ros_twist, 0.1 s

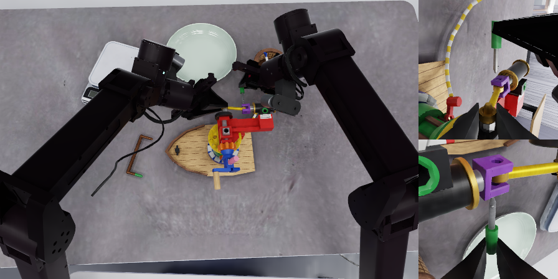R 492 -69 128, 17 54 -83, -2 84 54, 9. L 428 -15 145, 4 -85 -53, 5 -52 85, 15. Camera 148 13 748, 32 0 -95, 0 -100 0

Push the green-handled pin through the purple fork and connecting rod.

right_twist: {linear: {x: -0.019, y: -0.004, z: -0.001}, angular: {x: 0.00, y: -0.02, z: 0.07}}
right_gripper: {position: 0.000}
left_twist: {linear: {x: 0.000, y: 0.000, z: 0.000}, angular: {x: 0.00, y: 0.00, z: 0.00}}
left_gripper: {position: 0.000}
